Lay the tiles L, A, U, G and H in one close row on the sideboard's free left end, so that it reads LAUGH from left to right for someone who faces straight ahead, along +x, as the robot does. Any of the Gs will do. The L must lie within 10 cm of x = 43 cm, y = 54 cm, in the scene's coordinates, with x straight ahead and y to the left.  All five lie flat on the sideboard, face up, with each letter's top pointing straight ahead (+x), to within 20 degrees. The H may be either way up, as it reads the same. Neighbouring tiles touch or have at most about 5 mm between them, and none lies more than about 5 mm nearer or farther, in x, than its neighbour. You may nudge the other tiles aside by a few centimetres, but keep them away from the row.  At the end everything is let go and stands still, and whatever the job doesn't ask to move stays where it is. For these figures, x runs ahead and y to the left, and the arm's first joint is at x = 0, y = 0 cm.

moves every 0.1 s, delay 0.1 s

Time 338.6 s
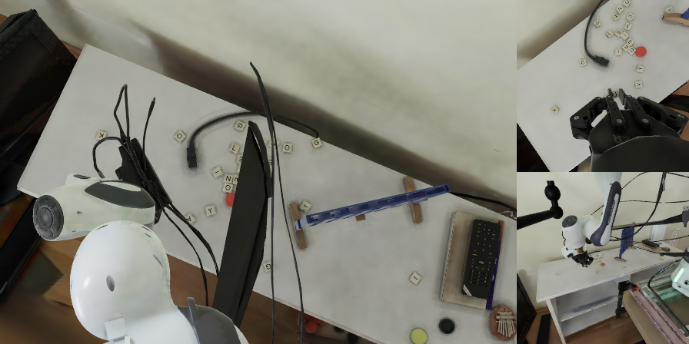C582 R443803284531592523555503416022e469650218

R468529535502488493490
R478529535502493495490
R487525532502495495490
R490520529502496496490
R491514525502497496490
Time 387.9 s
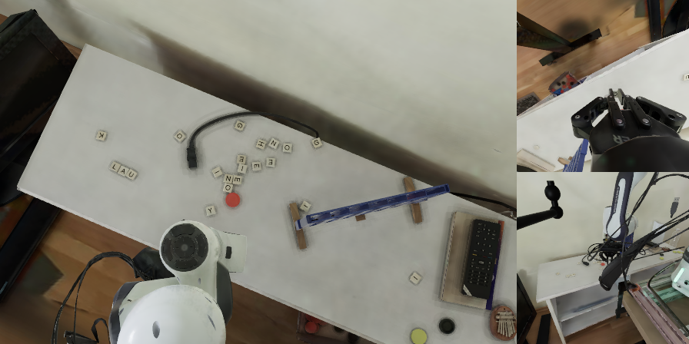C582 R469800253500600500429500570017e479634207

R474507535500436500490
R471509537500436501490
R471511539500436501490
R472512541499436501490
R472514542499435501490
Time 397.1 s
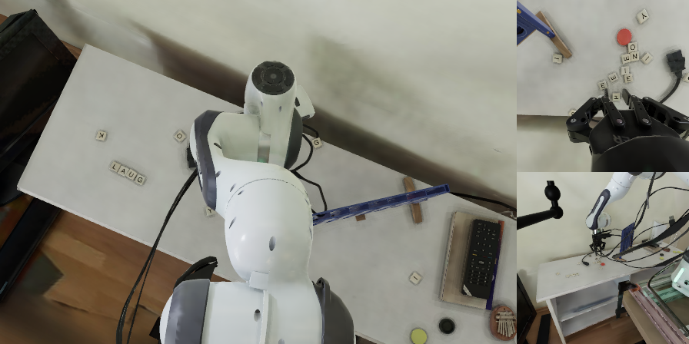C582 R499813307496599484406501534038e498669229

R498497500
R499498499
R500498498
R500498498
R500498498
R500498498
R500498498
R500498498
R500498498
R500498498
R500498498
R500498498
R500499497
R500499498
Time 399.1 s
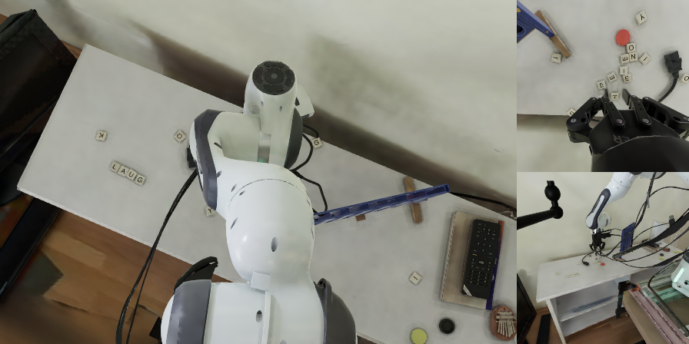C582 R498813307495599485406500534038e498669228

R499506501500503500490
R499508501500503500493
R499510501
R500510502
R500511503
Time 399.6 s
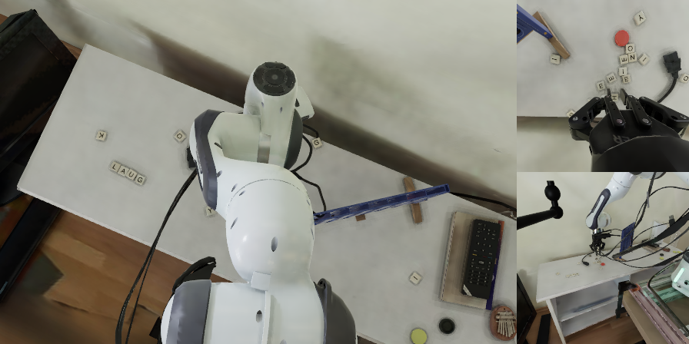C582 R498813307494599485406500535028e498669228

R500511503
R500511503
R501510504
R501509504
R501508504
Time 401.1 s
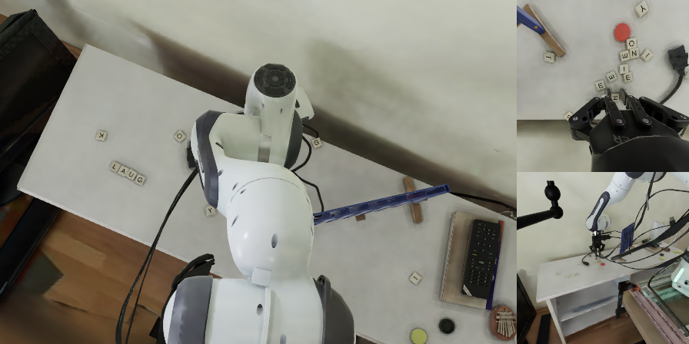C582 R498816308494599486407500536028e498672229

R500499498
R500499498
R501499498
R501499498
R500499498
R500499498
R500499498
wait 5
R500498500
R500498500
R500498500
R500498500
R500498500
R500498500
R500498500500500500472
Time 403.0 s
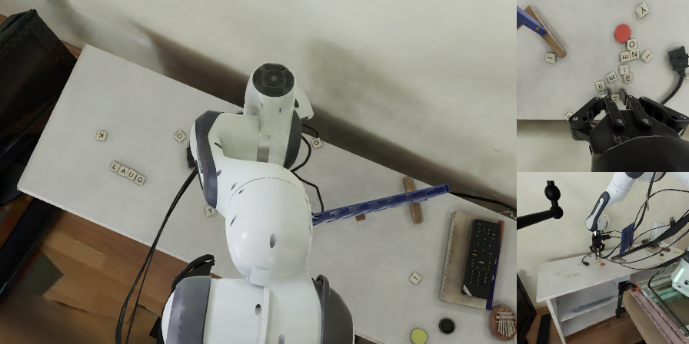C582 R498816307494599485407500536028e498672229

R499499499500500500472
R499500499500500500475
R499500499500500500483
R499500499500500500483
R499500499500500500483
R498493499
R497485499
R488470495501492500490
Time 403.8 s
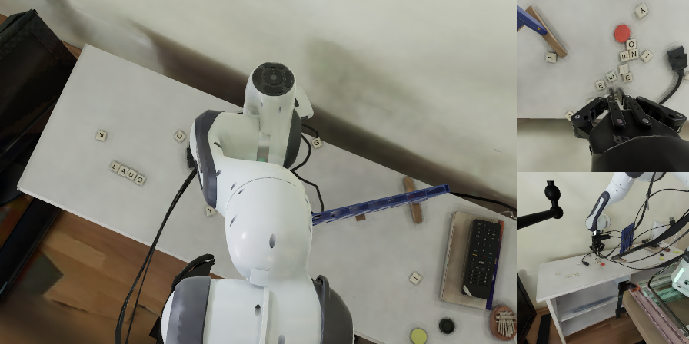C582 R498815308495599485407500536017e497669229

R479457491501485500490
R462459479502468501490
R449464469503453501490
R441478460503443501490
R438489457503439501490
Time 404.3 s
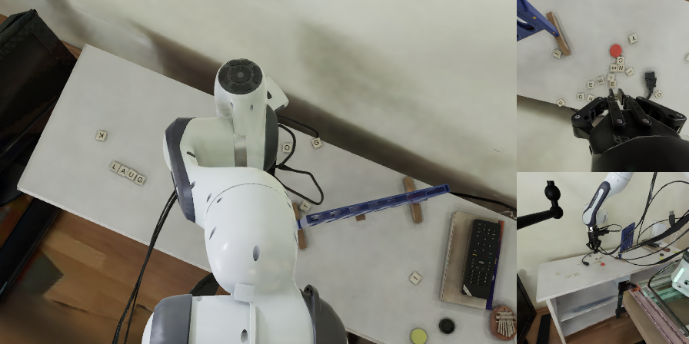C582 R486803304500599485400500504017e494660225

R439496457502437501490
R440498459502436501490
R439502465500437501490
R437506470499438501490
R441515482500453501490
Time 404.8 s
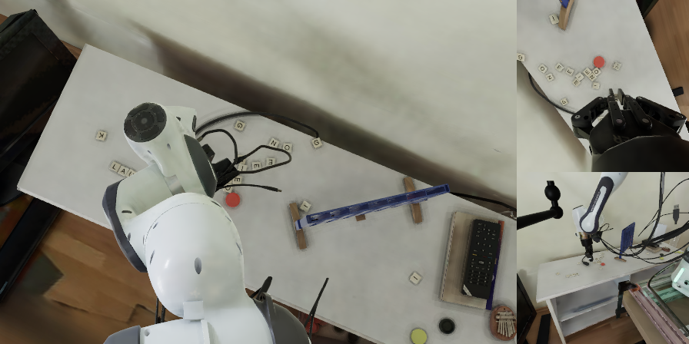C582 R462803287512599488427501431017e484652222

R445523494500467502490
R458527505501481502490
R468531514501489503490
R479529520501494503490
R485527522502496503490
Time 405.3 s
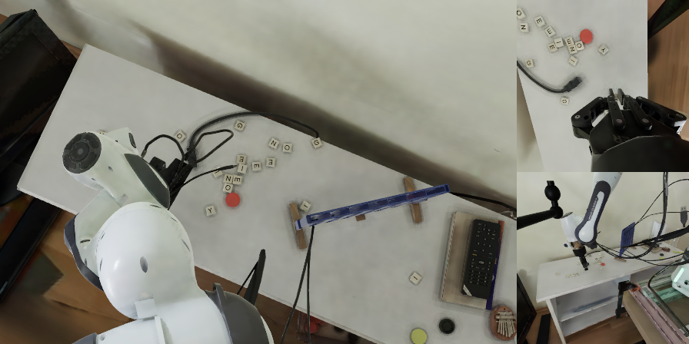C582 R444808281517598491454500411017e475654222

R489523521502497503490
R490519519502498503490
R491516517502498503490
R491513516502498503490
R492511514502498502490
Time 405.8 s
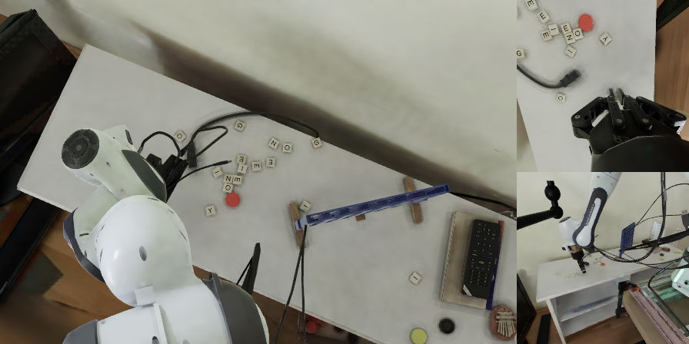C582 R442813283516598491455499411017e474660225

R493510513502498502490
R494509512502498502490
R495509511502498502490
R496508511501498502490
R496508511501498502490
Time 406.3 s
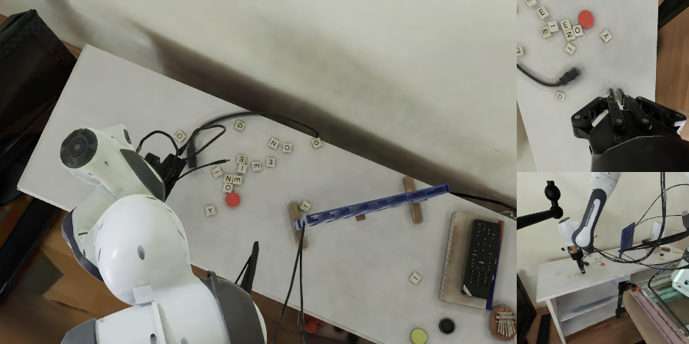C582 R441813284516598491455500411017e473661225

R496508510501498502490
R496507507
R497504504
R498501501
hold
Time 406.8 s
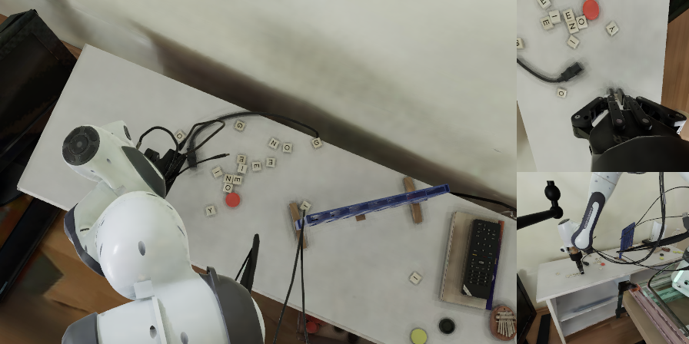C582 R440816287515599493457500410017e473663226

hold
R500499498
R500499498
hold
hold
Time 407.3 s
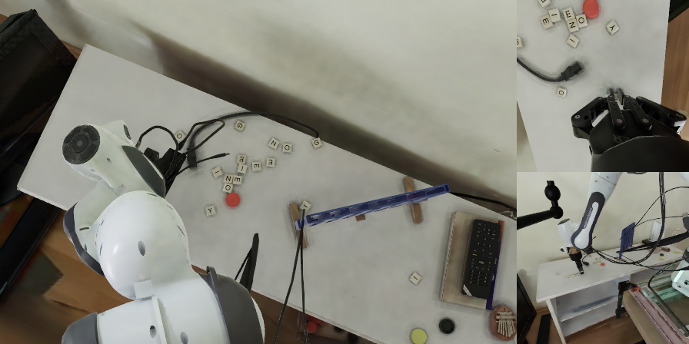C582 R440816287515599493457500410017e473663226

hold
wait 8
R501499499500500500521
R501499499500500500521
R501499499500500500521
R500498500500500500513
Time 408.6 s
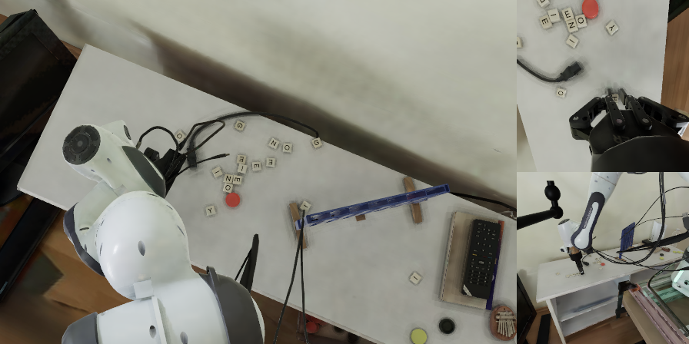C582 R440816286515599493457500410029e473663226

R500498501
R500498501
R500498501
hold
hold
hold
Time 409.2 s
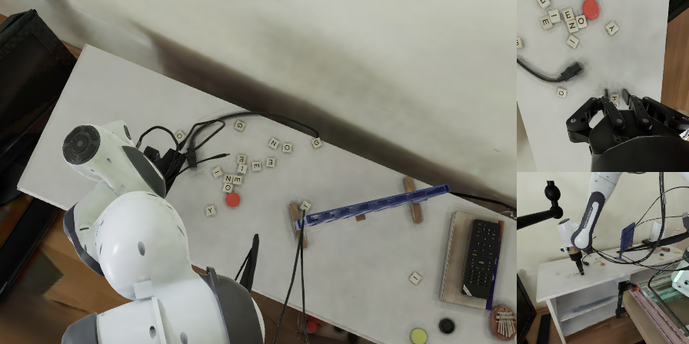C582 R440815287515599493457500410038e473662226

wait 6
R500494500
R500488500
R497473499
R494461498
R487446496
R482436494
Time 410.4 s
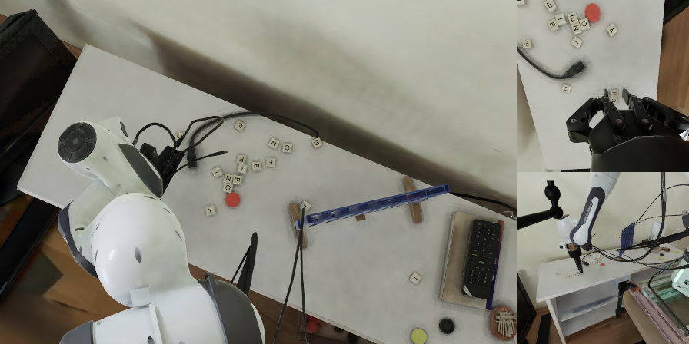C582 R439809288514599494457500410038e473658224

R480437492
R481442492
R487457492
R492471493
R498485494
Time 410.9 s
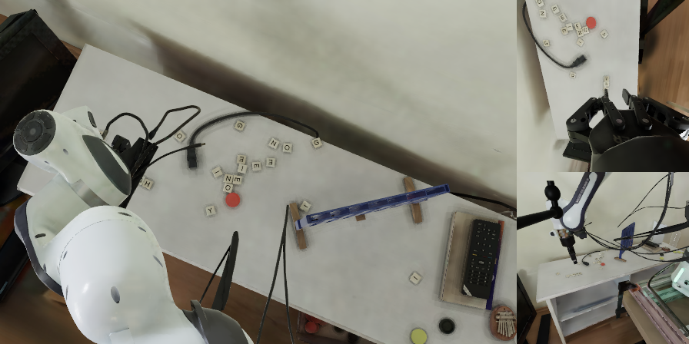C582 R430788287513599494457501410038e472647217

R501494495
R502499496
R501500497
R501499499
hold
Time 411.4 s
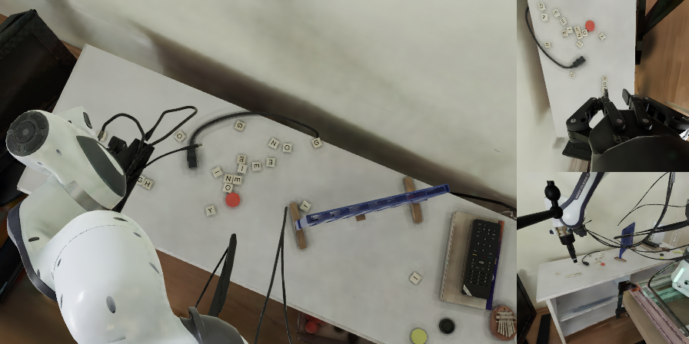C582 R430786286514599494457500410038e472645215

R500498501
R499498502
R499499503
R499499503
R500500502
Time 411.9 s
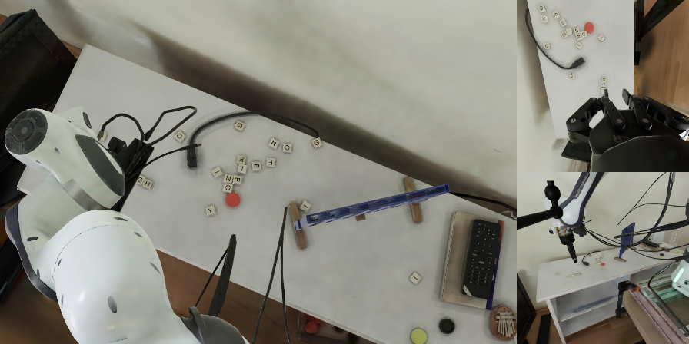C582 R430785285515599493457500410038e473645215

hold
hold
hold
hold
hold
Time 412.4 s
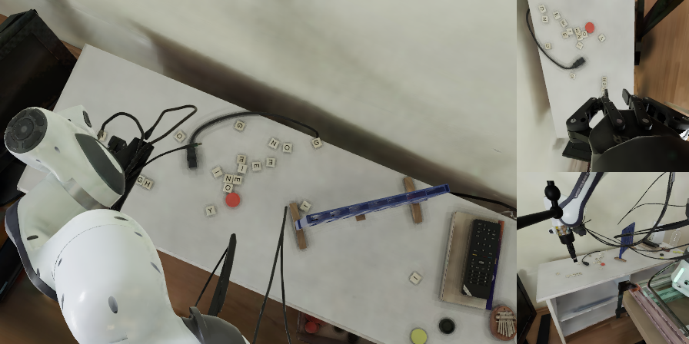C582 R430785286515599493457500410038e473645215

hold
hold
hold
hold
hold
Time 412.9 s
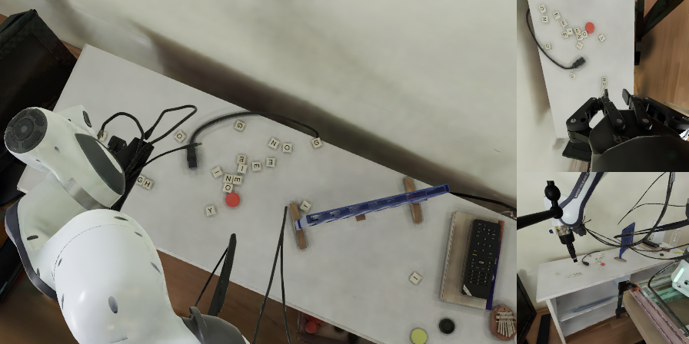C582 R430785286515599493457500410038e473645215

hold
hold
hold
hold
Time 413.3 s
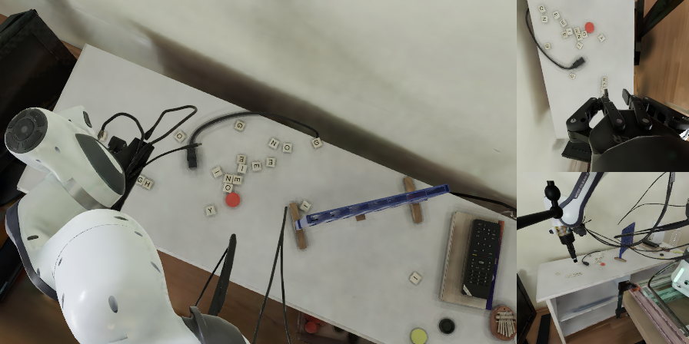C582 R430785286515599492457499410038e473645215

hold
hold
hold
hold
hold
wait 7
done
